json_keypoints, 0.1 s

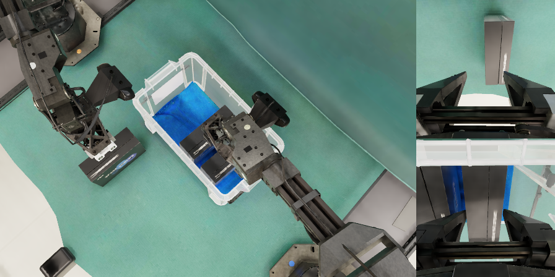R 72 -113 103, 0 0 -100, -4 -100 0, 56. L -122 112 157, -2 -5 -100, -4 -100 5, 55. Camera -87 -205 895, 18 19 -97, 72 -70 0
{"right": {"points": [72.1, -113.7, 223.1, 73.6, -75.6, 103.2, 70.9, -151.3, 103.0]}, "left": {"points": [-119.5, 117.9, 277.2, -123.0, 74.5, 159.2, -120.1, 149.8, 155.5]}}

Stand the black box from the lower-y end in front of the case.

{"right": {"points": [72.1, -113.7, 223.1, 73.3, -86.6, 103.2, 71.3, -140.2, 103.1]}, "left": {"points": [-115.4, 172.5, 293.1, -119.0, 127.9, 175.4, -116.1, 204.1, 171.2]}}
